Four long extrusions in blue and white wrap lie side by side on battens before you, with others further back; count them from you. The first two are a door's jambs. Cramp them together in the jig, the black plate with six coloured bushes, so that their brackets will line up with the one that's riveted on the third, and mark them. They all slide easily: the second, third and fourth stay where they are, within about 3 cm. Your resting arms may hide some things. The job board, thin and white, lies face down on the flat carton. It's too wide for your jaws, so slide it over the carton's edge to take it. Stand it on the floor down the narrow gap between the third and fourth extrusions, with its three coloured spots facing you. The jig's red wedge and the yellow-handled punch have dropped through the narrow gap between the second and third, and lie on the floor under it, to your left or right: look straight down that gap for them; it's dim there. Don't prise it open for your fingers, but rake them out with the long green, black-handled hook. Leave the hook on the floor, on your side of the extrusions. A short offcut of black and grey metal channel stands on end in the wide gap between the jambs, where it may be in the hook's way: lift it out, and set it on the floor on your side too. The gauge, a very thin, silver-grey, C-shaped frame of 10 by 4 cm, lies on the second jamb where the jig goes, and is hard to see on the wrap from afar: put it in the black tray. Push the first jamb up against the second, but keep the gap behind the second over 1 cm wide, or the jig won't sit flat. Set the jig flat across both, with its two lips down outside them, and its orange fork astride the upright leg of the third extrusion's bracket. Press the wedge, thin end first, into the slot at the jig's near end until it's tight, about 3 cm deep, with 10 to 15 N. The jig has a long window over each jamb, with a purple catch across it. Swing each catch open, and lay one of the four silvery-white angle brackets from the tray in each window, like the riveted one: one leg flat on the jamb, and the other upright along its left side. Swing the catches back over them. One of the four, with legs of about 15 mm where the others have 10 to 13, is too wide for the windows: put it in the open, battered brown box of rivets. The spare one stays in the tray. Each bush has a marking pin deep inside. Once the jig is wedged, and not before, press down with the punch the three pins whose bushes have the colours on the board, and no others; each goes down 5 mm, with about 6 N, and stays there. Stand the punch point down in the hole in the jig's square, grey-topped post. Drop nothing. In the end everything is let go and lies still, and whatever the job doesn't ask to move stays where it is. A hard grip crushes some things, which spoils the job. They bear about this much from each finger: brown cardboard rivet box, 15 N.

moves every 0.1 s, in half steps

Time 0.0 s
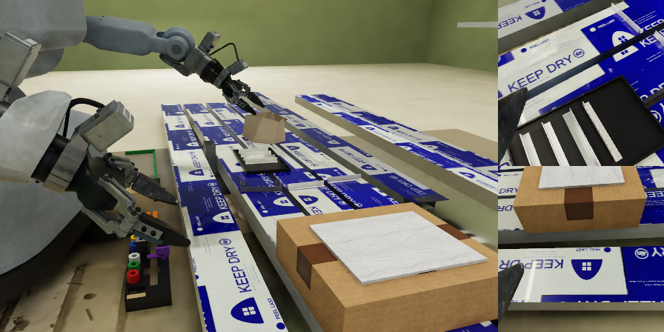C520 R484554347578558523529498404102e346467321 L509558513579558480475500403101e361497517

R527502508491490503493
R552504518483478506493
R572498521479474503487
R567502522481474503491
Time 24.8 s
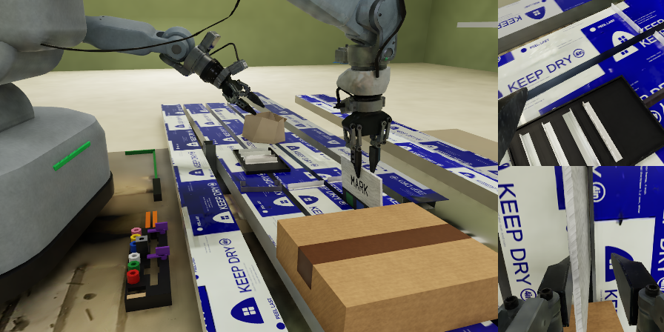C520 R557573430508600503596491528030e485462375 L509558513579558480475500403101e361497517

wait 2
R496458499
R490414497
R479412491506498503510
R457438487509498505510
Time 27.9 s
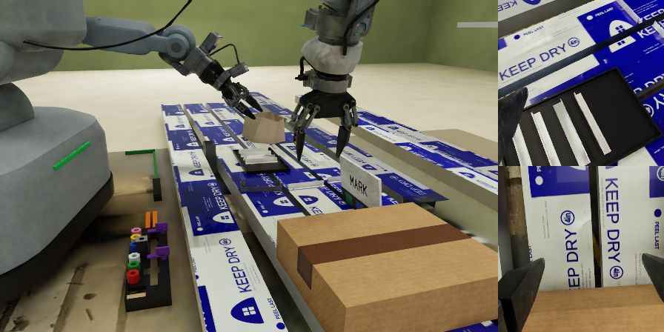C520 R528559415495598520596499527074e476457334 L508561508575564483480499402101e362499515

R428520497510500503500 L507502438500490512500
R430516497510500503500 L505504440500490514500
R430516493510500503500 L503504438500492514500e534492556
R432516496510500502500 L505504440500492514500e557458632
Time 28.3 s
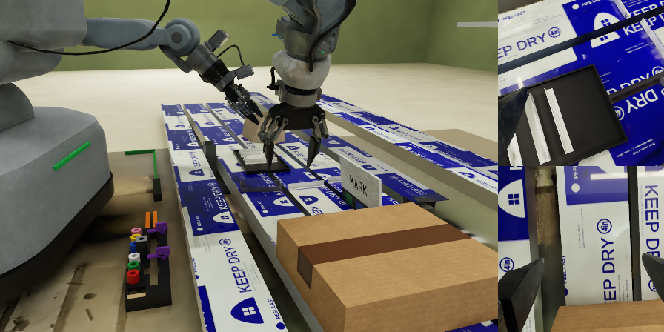C520 R517563413493597525596499527074e469460326 L509562499570570489488496401101e366502514

R432518496510500502500 L497514441504494517500
R430518495510500503495 L498514435502494516500
R430516495510500503495 L500510435500494516500e583492551
R430516495510500503495 L503506442502494514500e586498535
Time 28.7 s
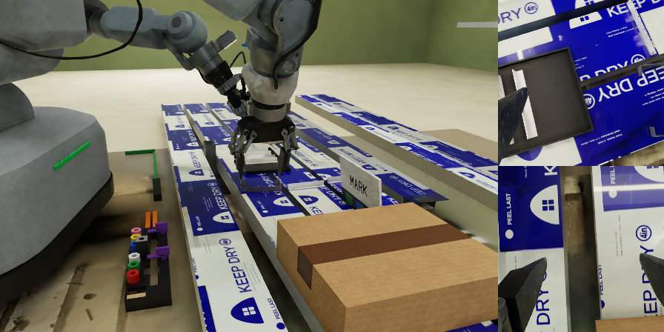C520 R502567411492594532596499526071e460462317 L508566487560580495496496400101e383498531

R430516495510500503500 L505508442502494514500
R432518494508500503500 L503510440502494514500
R432516494508500503500 L503510442502492514500e573522483
R430516493510500503500 L503510442500492514500e571524474
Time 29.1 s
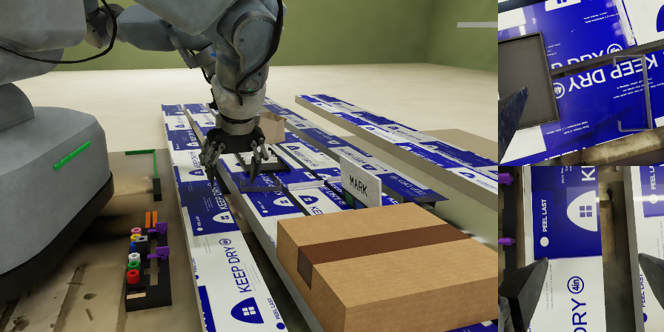C520 R489570410491592538597499526069e452464310 L507568476551586499503497400101e397502529

R429518491510500503500 L504510444500492514500
R427520491508500503500 L502512444500490516500
R428520493508500503500e449510474 L502512444502490516500e562526451
R428520493510500503494e449510476 L504512446502490514500e565518457
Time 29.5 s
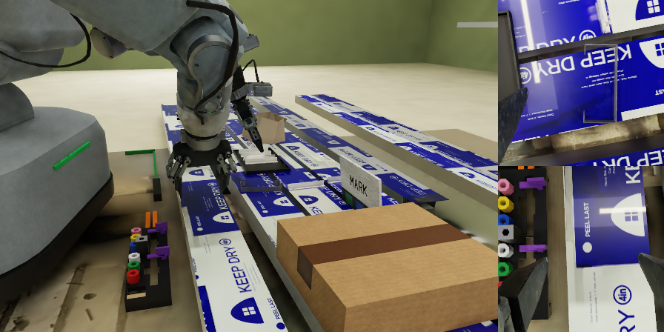C520 R477573408490590542597499526069e444464305 L507570466541591502510498401101e407507521

R432518492510502503495 L504512446502490514500
R433518490508502503495 L503508466500496510500
R430518491508500503500 L504502486e534488517
R432518492508500503500 L501502504e534476542
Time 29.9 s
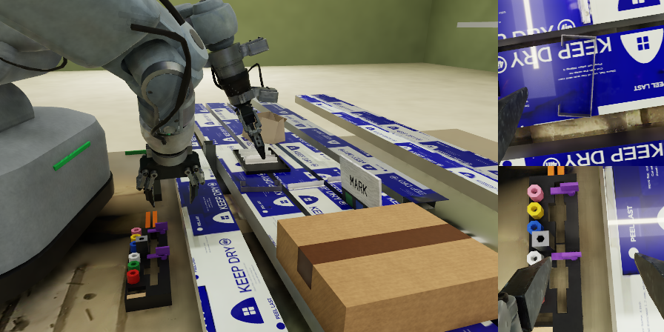C520 R463577407489586549597499525064e435464301 L507572459535594504514499401101e416508516

R445516492506500503500 L505498505
R455512493506500503500
R474508496 Le526478528
R479508495 Le534470540
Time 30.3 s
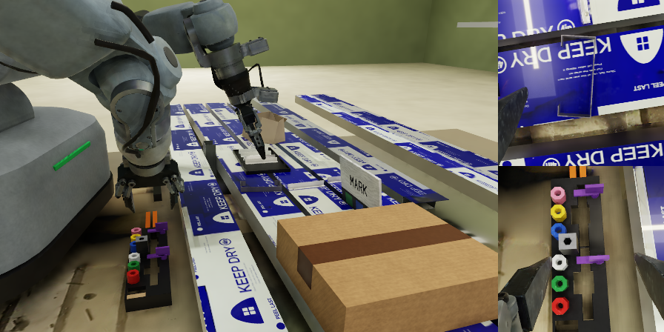C520 R456579405488584552597499524064e430463299 L507572459535594504514499401101e420506520

R480506497502500500500 L503498507
R476506496
R481506495 Le533470533
R484506498502498500500 Le543462539
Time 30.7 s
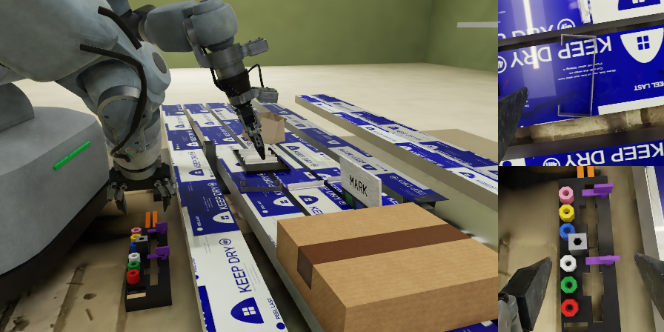C520 R452579405487584553597499524064e429463298 L507572459535594504514499401101e424502524

R484506498 L505498505
R485508494e484504498
R485508494502500500500e483504495 Le531472525
R490502498 Le536466530
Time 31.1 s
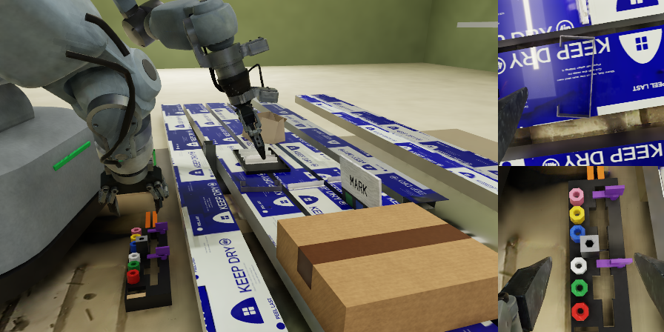C520 R449580405486583555597499525064e427463298 L507572458535594504513499401101e427499527

L503498509
R505502497
R504502499
R505502497
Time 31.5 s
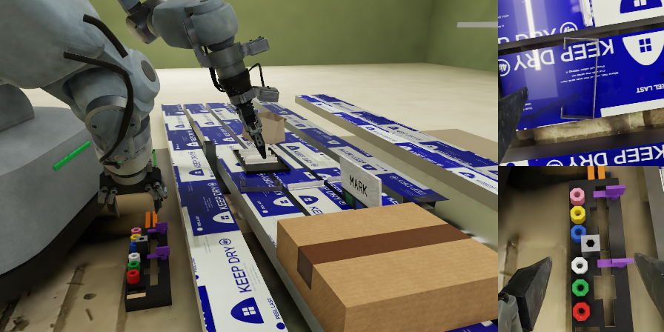C520 R449580405486583555597499525064e426463298 L507572459535594504513499401101e429497529

hold
hold
hold
hold
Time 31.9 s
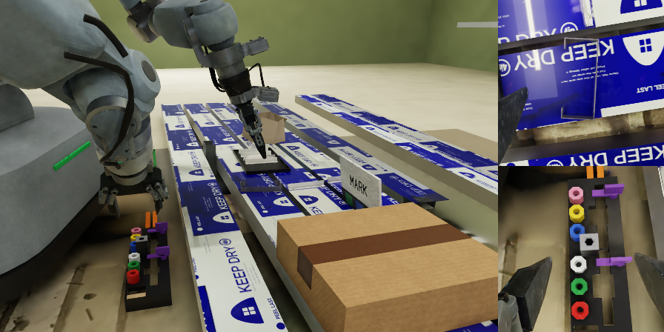C520 R449581404487583555597499525064e426463298 L507572459535594504514499401101e430497529

hold
L496520497500502500460
L493540495500506500460
L486554498500508500460
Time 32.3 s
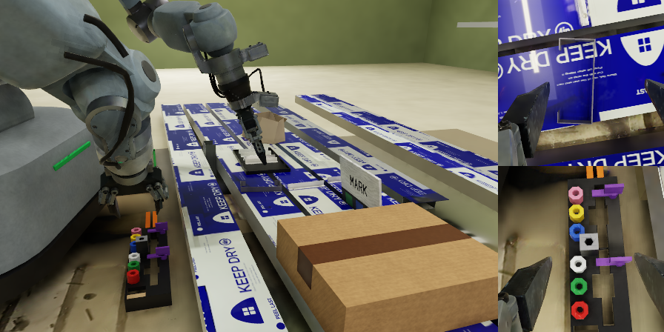C520 R449581404487583555597499525064e426463298 L507576458536593502511498401066e430497529

L484556498500508502460e503494507
L488554500502506502463e508494503
L495550503504506501475
L500544500502504500490
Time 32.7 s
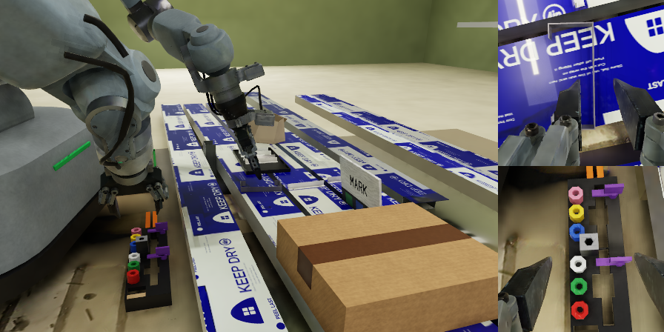C520 R449581404487583555597499525064e426463298 L506585458536593501506499400026e430496530

L504542501
L508538503
L508538503
L506522503
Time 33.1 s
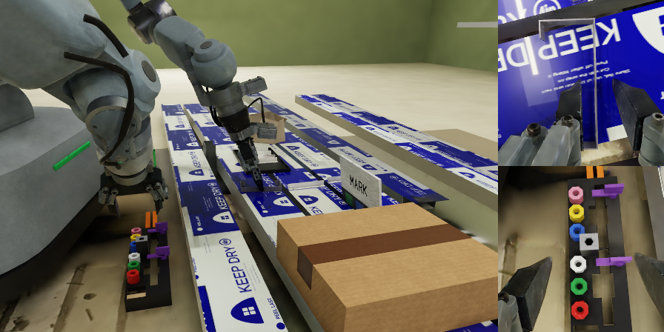C520 R449581404487583555597499525064e426463298 L507592457536593501506499400024e431498528

L502508502
L502502500500500500476
L502502500500500500476
L502500500500500500485
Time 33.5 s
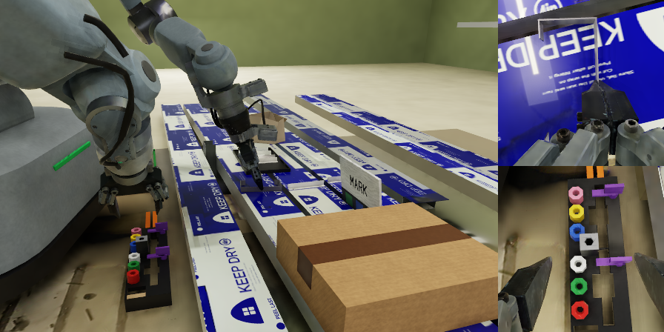C520 R449581404487583555597499525064e426463298 L507593458536593501506499400001e431498528

hold
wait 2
L500460500
L500420500
L507434497
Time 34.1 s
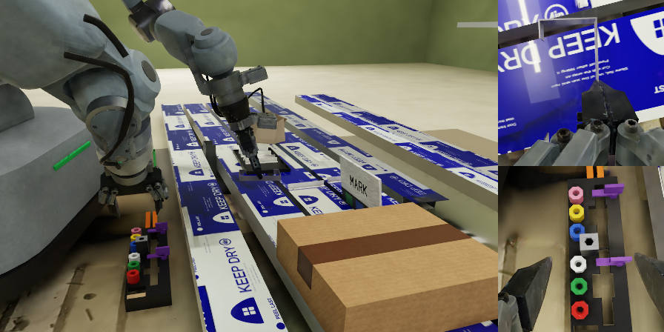C520 R449581404487583555597499525064e426463298 L507585458535594501506499400001e431496529

L505474495
hold
hold
hold
hold
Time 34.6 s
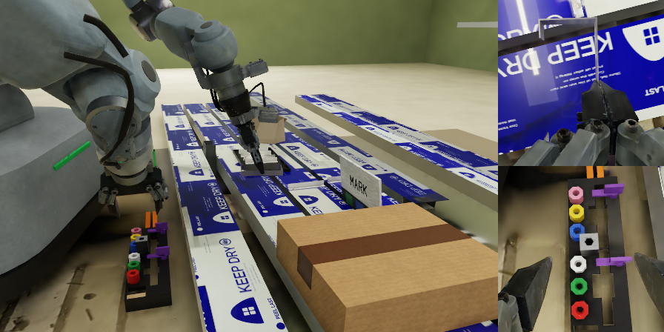C520 R449581404487583555597499525064e426463298 L507583458536593501506499400001e431496530

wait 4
L504500527500496500500
L508500556500494500500
L513498575502490500500
L512498571500490500500
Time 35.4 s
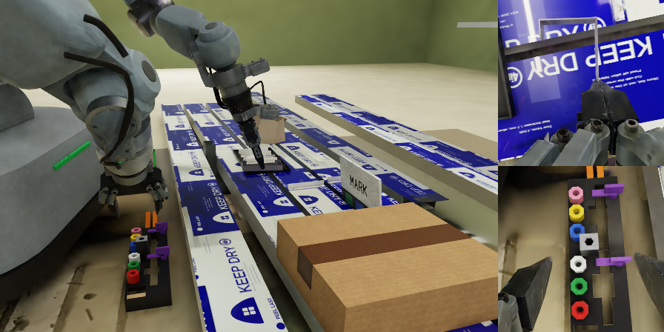C520 R449581404487583555597499525064e426463298 L508583468535594503510499401001e429492535

L512498567498492500500
L512498571500492500500
L514498571500490500500
L511500573500490500500
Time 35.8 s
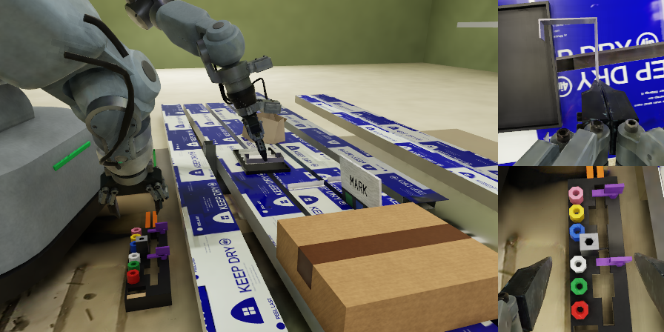C520 R449581404487583555597499525064e426463298 L510583480535594504515499401001e426488541

L512506571502492500500e494470527
L509510558502492500500e499476522
L510508542
L507516523
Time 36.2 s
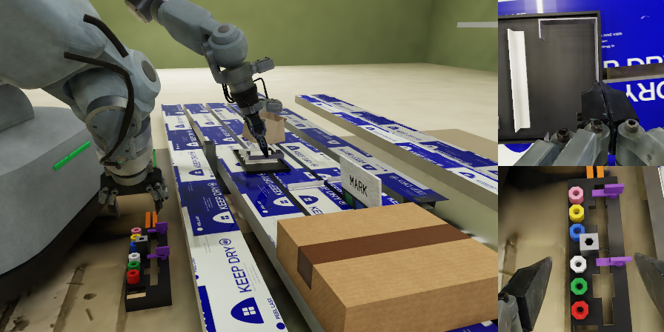C520 R449581404487583555597499525064e426463298 L511585492534594507520499402001e425483545

L506524513
L503526509500498500500
L501520506
L500518502
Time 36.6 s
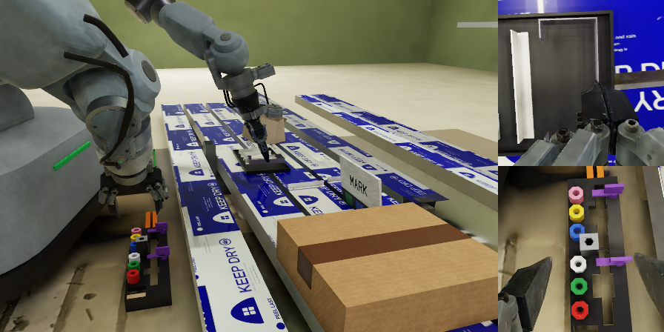C520 R449581404487583555597499525064e426463298 L512589494534594507521500402001e425484545

L500516500
L498518498
L500518498
L500518498
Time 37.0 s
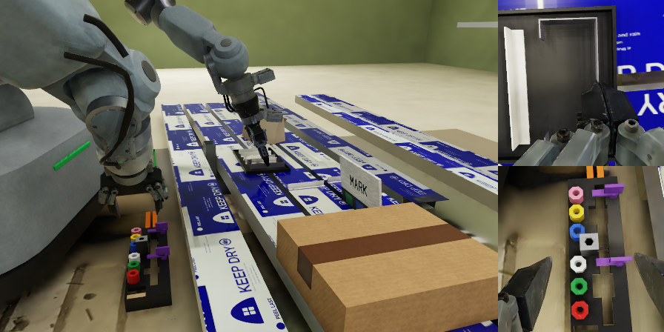C520 R449581404487583555597499525064e426463298 L512592494534594507521499402001e425485544

L500512500
L500506500
hold
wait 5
L500500500500500500514
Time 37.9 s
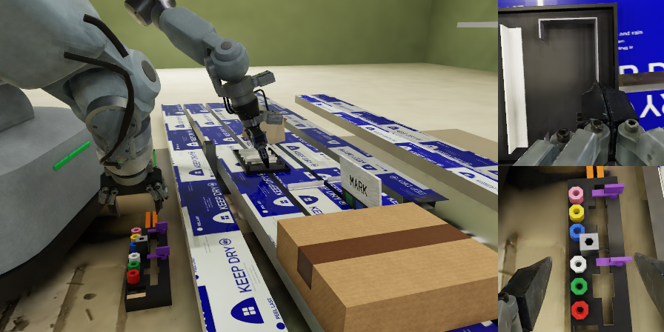C520 R449581404487583555597499525064e426463298 L512593494534594507521500402001e425486544

L500500500500500500512
L500500500500500500510
hold
hold
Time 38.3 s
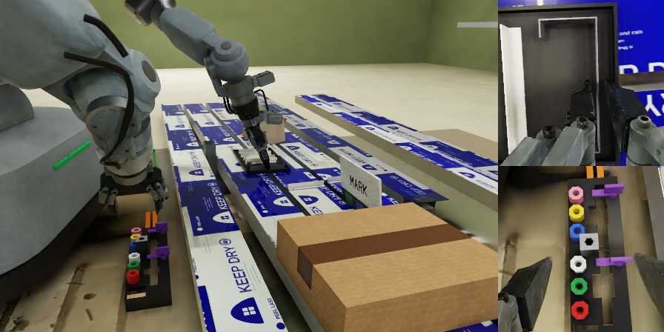C520 R449581404487583555597499525064e426463298 L512593494534594507521500402012e425485544

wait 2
L497460510
L495420519
L496426540
L494456550
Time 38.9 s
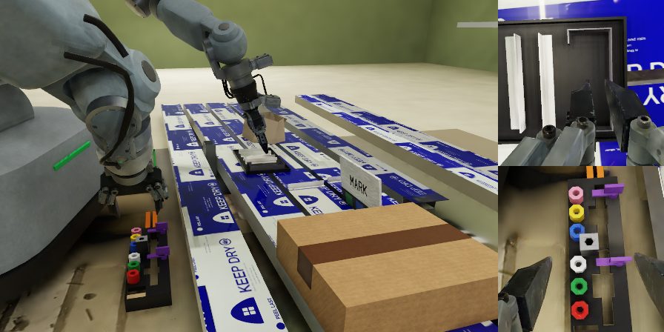C520 R449581404487583555597499525064e426463298 L510582500534594507521499402012e422479550

L483482558
L484488550
L488490541
L492494523
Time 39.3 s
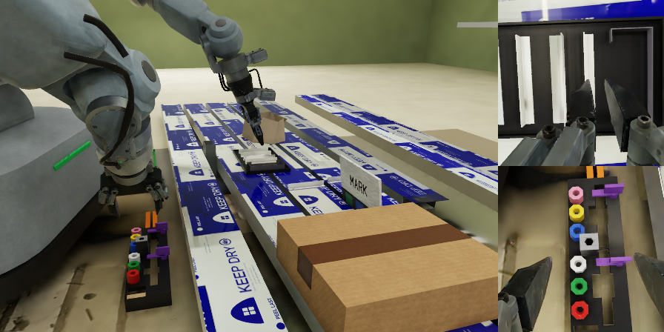C520 R449581404487583555597499525064e426463298 L508580508534594507521499402012e418473555

L493494519
L493494517
L494494523
L495496517
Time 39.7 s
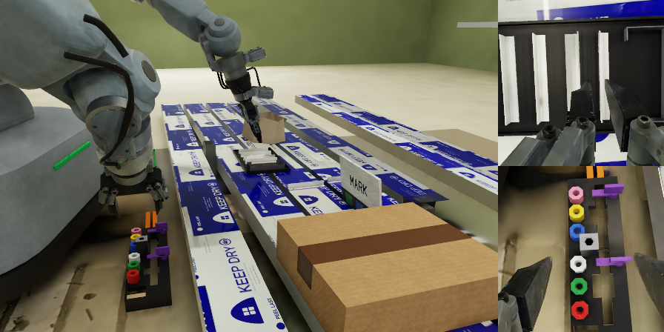C520 R449581404487583555597499525064e426463298 L507579513534594507521500402012e417470557

L496494514
L496494516
L496494516
L496496514
